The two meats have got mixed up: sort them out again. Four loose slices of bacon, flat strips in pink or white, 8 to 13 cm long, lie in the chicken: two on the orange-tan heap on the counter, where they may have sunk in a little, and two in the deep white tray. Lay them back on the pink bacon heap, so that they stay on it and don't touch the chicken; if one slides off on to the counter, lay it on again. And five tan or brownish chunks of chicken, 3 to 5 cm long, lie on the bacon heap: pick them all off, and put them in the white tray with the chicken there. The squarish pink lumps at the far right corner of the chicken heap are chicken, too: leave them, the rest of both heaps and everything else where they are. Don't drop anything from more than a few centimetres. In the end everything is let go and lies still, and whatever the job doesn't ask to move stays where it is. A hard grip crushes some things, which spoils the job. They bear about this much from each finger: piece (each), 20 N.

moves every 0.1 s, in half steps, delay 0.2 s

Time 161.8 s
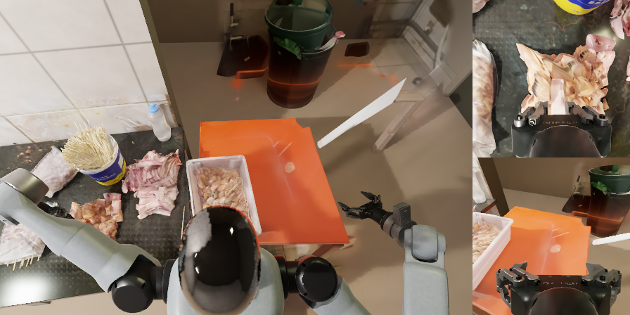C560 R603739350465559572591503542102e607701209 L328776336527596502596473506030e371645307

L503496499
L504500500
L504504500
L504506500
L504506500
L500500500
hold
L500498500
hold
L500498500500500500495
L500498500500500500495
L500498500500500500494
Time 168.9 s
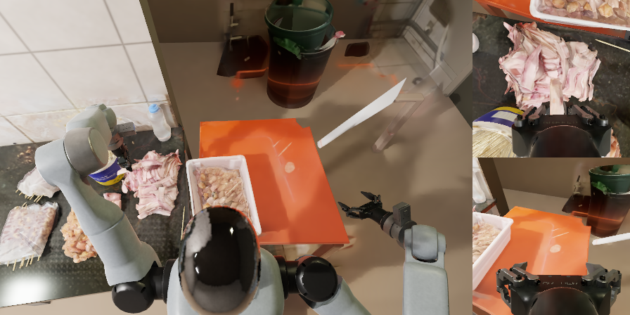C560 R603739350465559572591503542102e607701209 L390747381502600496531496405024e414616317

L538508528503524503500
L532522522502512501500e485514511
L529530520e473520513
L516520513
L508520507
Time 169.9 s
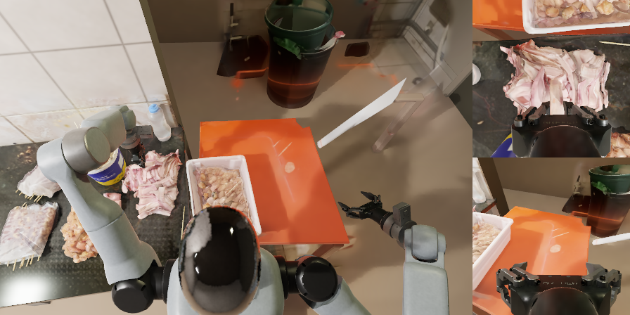C560 R603739350465559572591503542102e607701209 L400755389499600500513500401024e411621321

L502514501
L502516501
L502516501
L502512501e484508502
L504506501e484506498
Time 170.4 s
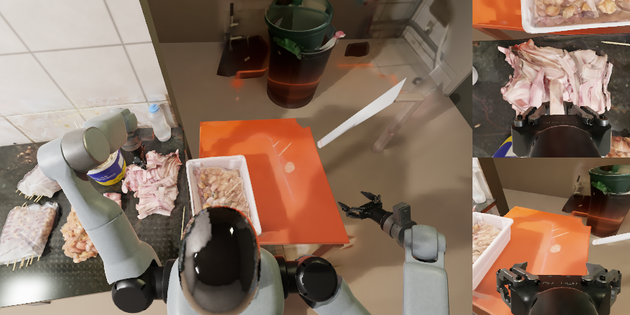C560 R603739350465559572591503542102e607701209 L401759389500600500513500401024e409623322

L506502500
L504502500
hold
hold
L502506501
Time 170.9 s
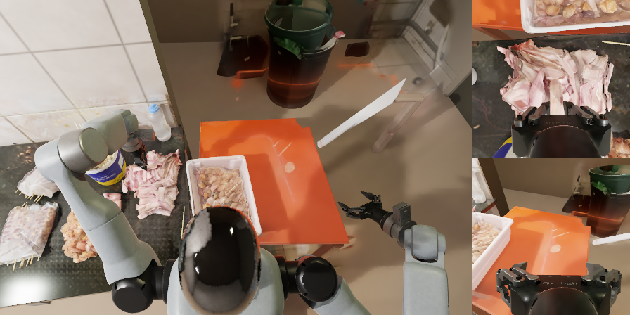C560 R603739350465559572591503542102e607701209 L401760390500600500513500401024e407624322

L502512501
L499512502
L499512502
L499512502
L500512504
L500512504
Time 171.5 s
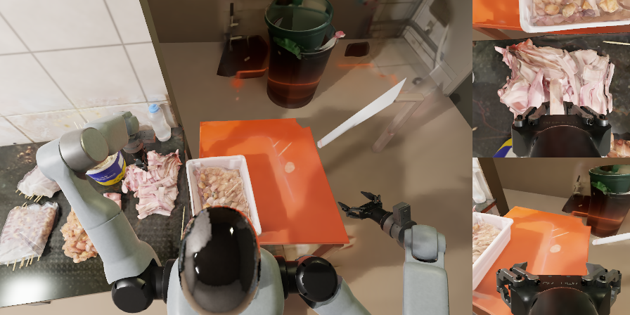C560 R603739350465559572591503542102e607701209 L401763389500600499513499401024e407625323

L500512504
L499510504
L499504504500502500514
L499498504500502500514
L500496504500500500510
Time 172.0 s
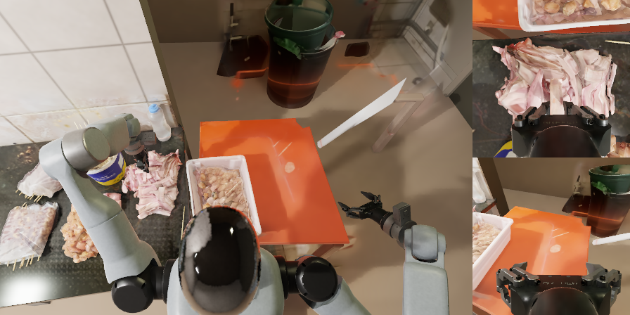C560 R603739350465559572591503542102e607701209 L401766389500600499512499401026e407626325

L501496503
L501492503e492498493
L501488503e491496490
L501488503
L501486503
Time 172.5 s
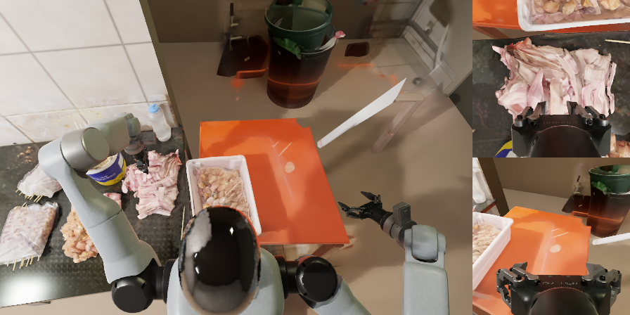C560 R603739350465559572591503542102e607701209 L401765389500600499512499401037e406627325

L499486502
L499484502
L499490502
L499494502
hold
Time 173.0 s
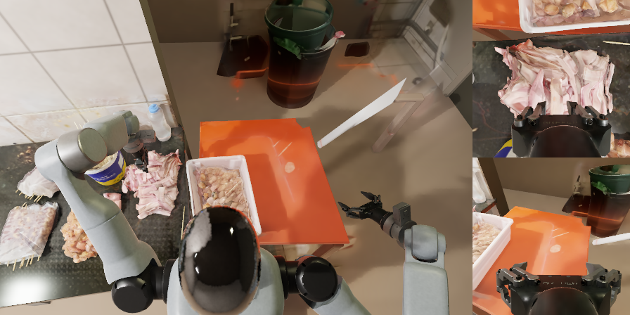C560 R603739350465559572591503542102e607701209 L401762390500600499512499401037e406625323

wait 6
L499480502
L499460502
L496438500502500501511
L492428493502500501511
L485428479502500501540
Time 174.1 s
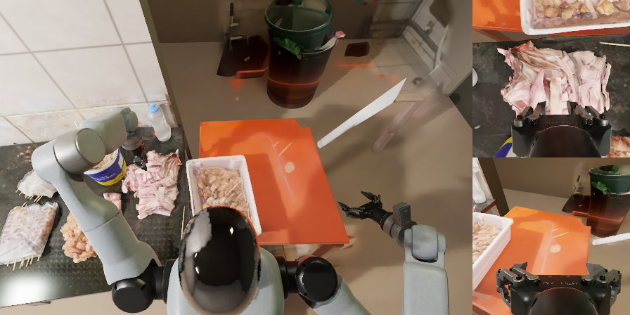C560 R603739350465559572591503542102e607701209 L401758390500600499512499401037e406623321

L479436466502500501540
L488466476501500498533
L498494488499500497514
L500506494498500499505
L500504496
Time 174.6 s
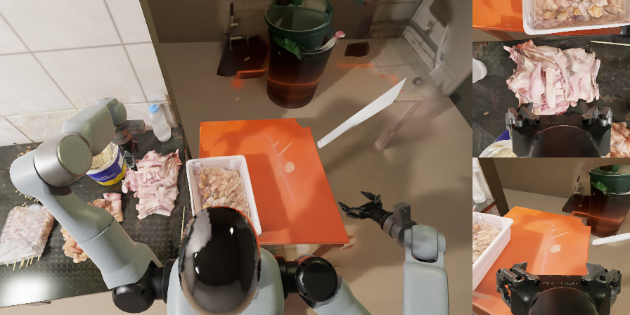C560 R603739350465559572591503542102e607701209 L398741386499600501512501401088e406615310

L501504496
L501504498
L501504498
hold
hold
hold
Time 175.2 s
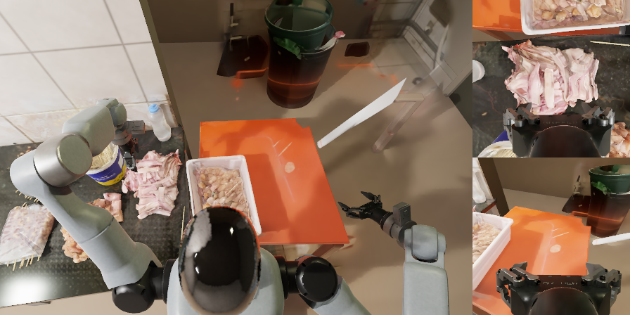C560 R603739350465559572591503542102e607701209 L398742385499600500512500401090e406615310

hold
hold
hold
hold
hold
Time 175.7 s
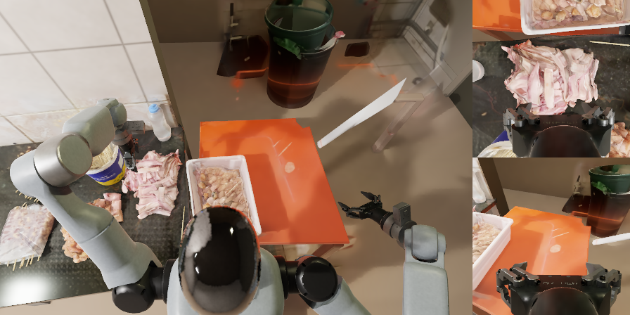C560 R603739350465559572591503542102e607701209 L398742385499600500512500401090e406615310

hold
hold
hold
hold
hold
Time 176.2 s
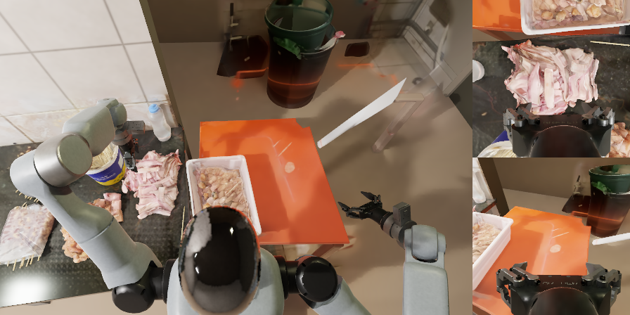C560 R603739350465559572591503542102e607701209 L398742385499600500512500401090e406615310

done
